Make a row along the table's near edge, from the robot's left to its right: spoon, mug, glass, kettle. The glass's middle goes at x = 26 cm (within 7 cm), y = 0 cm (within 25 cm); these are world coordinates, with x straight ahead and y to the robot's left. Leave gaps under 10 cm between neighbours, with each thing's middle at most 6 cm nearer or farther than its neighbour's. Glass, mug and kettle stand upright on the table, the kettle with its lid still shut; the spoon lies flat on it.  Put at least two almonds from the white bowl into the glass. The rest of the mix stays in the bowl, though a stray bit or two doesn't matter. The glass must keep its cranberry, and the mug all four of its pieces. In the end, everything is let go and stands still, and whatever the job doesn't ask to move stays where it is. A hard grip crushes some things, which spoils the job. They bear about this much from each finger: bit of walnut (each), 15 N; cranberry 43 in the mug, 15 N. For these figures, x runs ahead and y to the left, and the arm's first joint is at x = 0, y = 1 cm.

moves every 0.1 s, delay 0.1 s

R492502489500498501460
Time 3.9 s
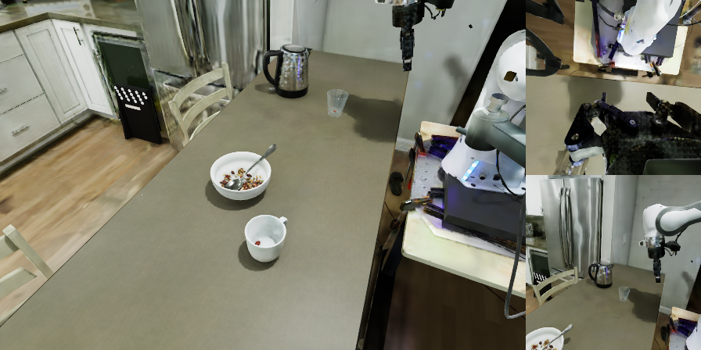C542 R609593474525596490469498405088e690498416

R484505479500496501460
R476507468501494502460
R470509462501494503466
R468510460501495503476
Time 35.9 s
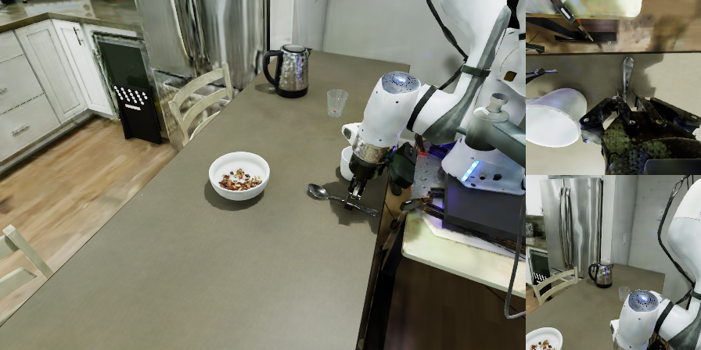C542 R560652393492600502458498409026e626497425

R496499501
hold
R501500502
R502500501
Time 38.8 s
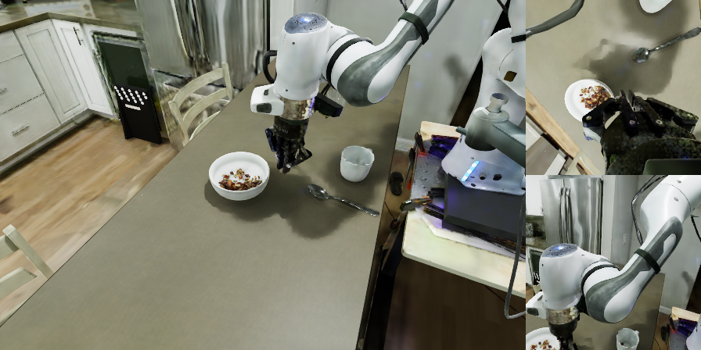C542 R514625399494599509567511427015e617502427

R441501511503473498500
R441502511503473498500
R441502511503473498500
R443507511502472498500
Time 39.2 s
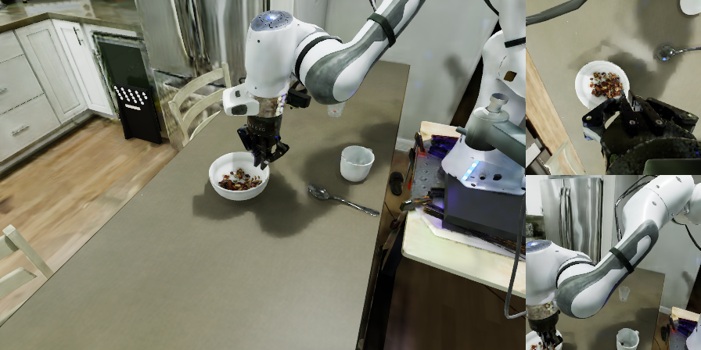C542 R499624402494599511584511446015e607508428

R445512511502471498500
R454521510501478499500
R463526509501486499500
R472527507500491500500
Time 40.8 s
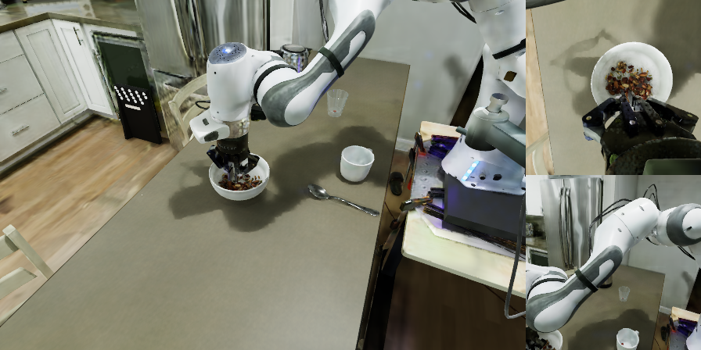C542 R483639405496599512595507471015e591525430

R488502505500497504500
R489502505500497504500
R491502504499497503500
R494502503
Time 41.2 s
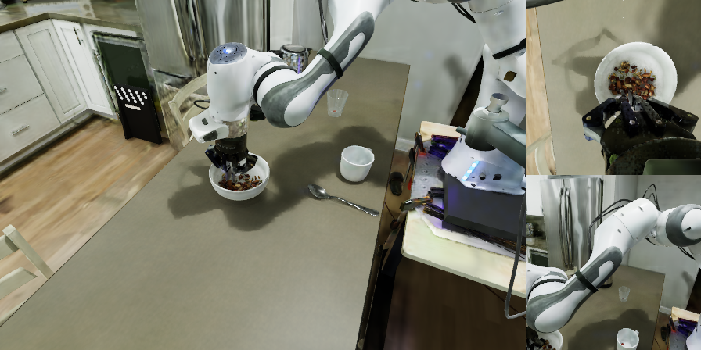C542 R481639406493599512596510472015e591525430

R497501502
hold
R500500498
R501499497
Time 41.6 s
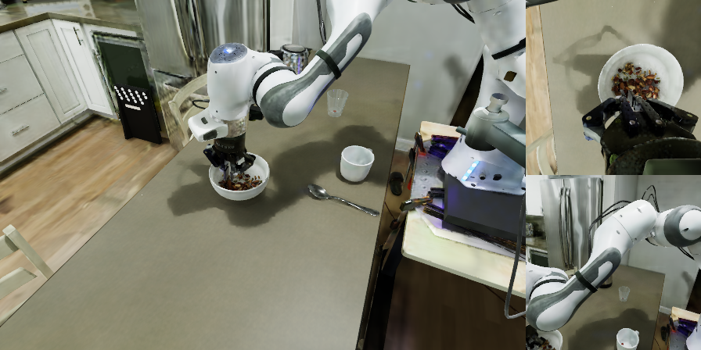C542 R480640407492599511596511473015e590526431

R501499498
hold
hold
hold
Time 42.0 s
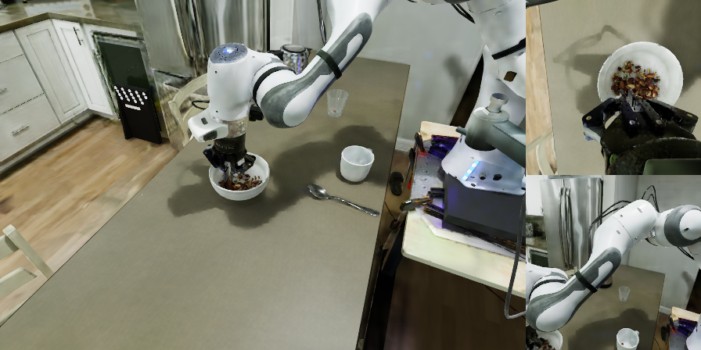C542 R480640406492599511596511474015e590526431

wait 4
R501504507503501499500
R501507513505502498500
R502507513505502498500
R502509515506503498500
R501508514506504498500
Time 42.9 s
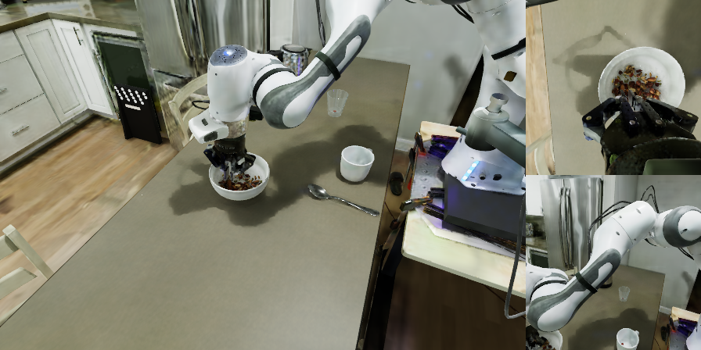C542 R480641409492599513596511474015e590526431

R501507513506504498500
R501505511506504498500
R501506507505503498500
R501507505504503498500
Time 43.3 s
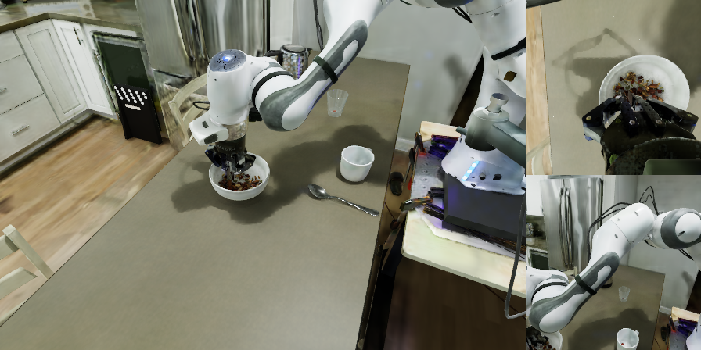C542 R480643413493598516596511474015e589528431

R501506503503503499500
R500507502503503499500
R500507501503503499500
R499505501503503499500
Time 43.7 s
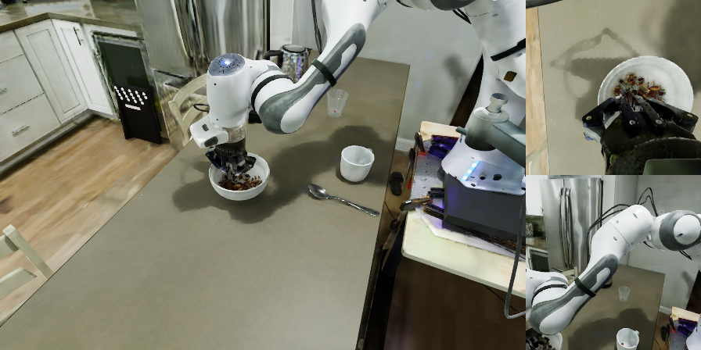C542 R481645413494598517596510473015e589529431

R499504501503503500500
R500502501503502500500
R500500501503502500500
R500500501503502500500
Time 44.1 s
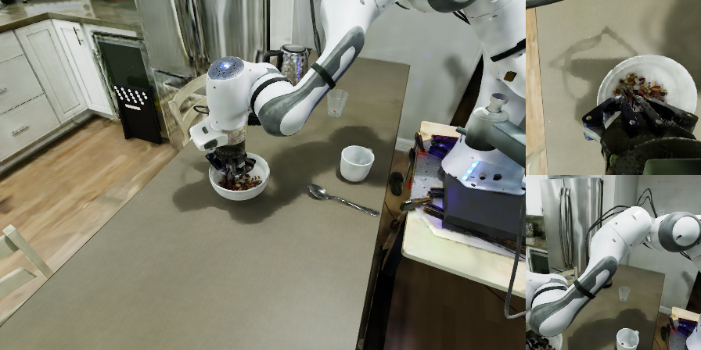C542 R481646413495598517596510473015e588529431

R500500501503503500500
R500500501502502499500
hold
hold
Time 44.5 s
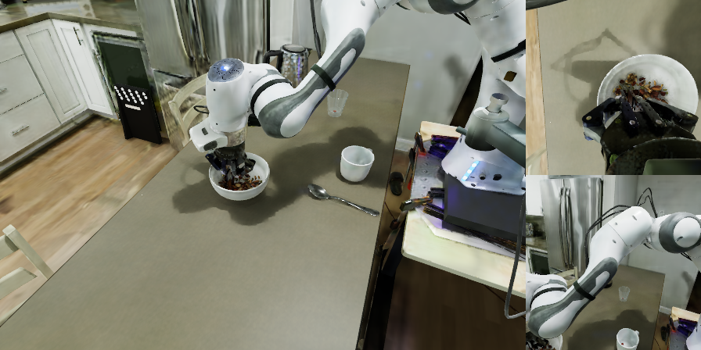C542 R480647413495598519595511472015e588530430

hold
hold
hold
hold
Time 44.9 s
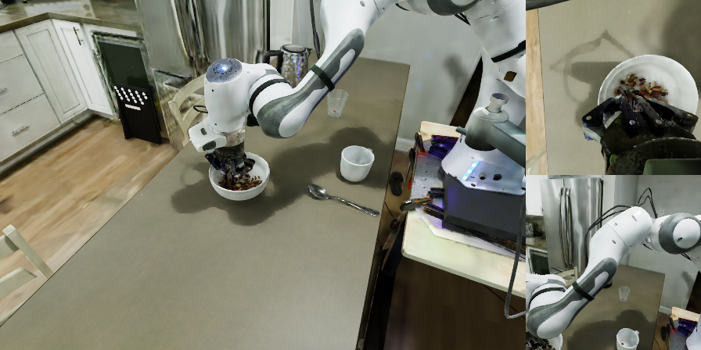C542 R480646414495598520595510472015e588530429

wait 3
R501501497
R500502495
R500503495
R500504496
R500503497
R501503498
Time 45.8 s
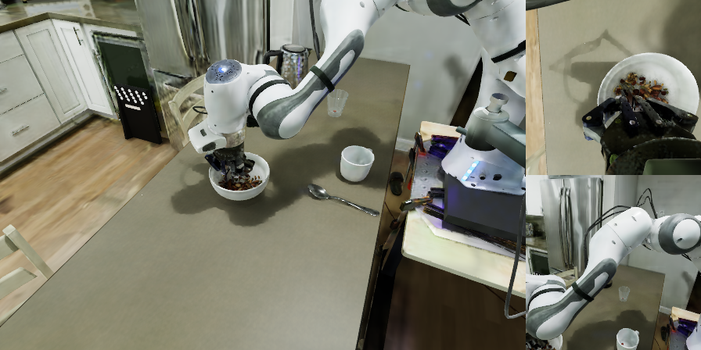C542 R480647413495598520595510472015e588530429

R501503498
R501503498
R501503498
R501503498
R501503498
R501503498
R501503498
R501503498
R501503498
R501502498
R501502498
R500502498500500500485
R500502498500500500485
R500502499500500500489
R500502501500500500491
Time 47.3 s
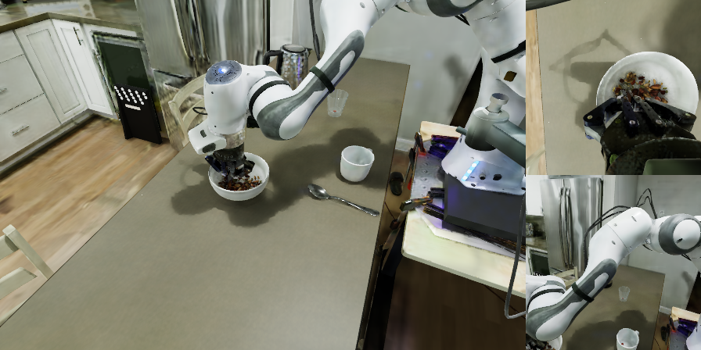C542 R480647412495598520595510472009e587531429

R500502501500500500491
R500502501500500500491
R500502501
R500502501
R500502501
R500502501
R500495501
R500488501
R501475498
R502463496
R502451495
R503441497
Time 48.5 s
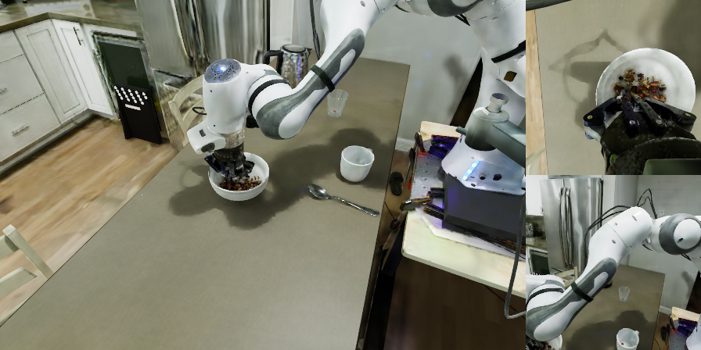C542 R480645410496598519595510471009e588530429

R504449501
R504461504
R505474506
R505482507
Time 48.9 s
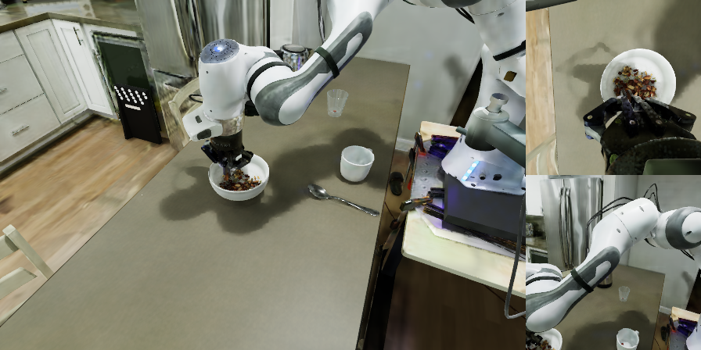C542 R480636408495598519595510470009e590527428

R505484508
R504484508
R504484507
R504487506
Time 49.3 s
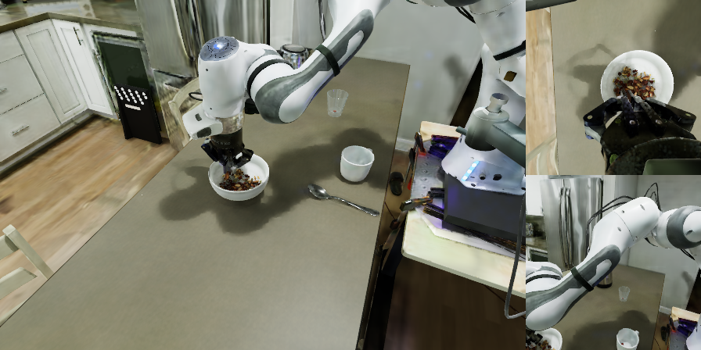C542 R480634408496598519595510471009e591526428

R504492505
R504498504
R502502503
R501503501
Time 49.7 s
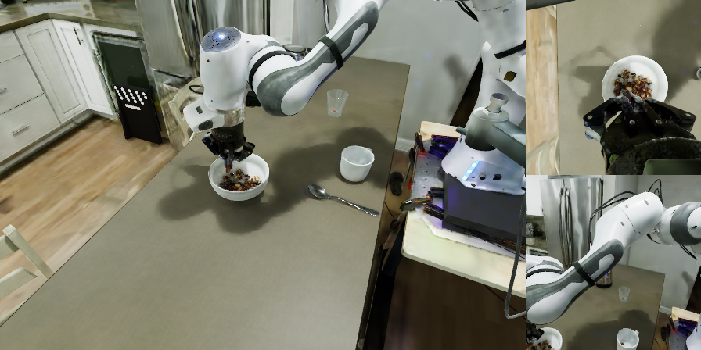C542 R481631410496598520595510472009e592523428

R499502499
R497501498
R497500498
R497500498
R496500498
R496500498
R496500498
R497500498
R497500498
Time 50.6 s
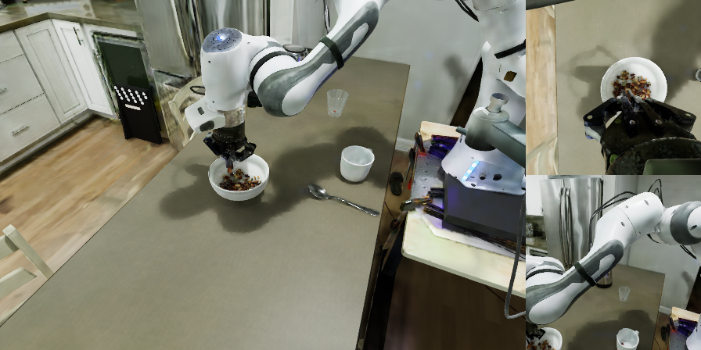C542 R482631410496598520595510472009e592523428

R498501499
R498501499
hold
R503492504499505501491
R507483508499509501491
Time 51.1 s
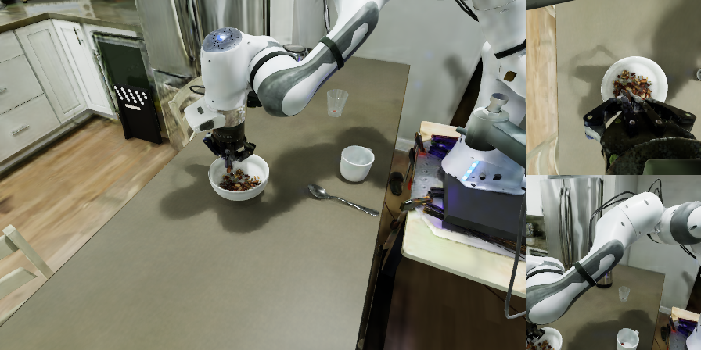C542 R481631410495598520595510472009e592523428

R516481519498515501491
R526482530499520501491
R537488538499522501491
R544494541500521501491
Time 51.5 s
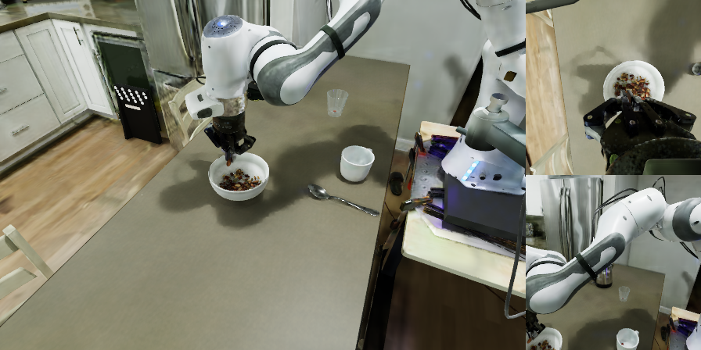C542 R483627414496598517591511460009e595520430

R546497541499520501491
R547498540499520501491
R547498539499520501491
R547497538499520502491
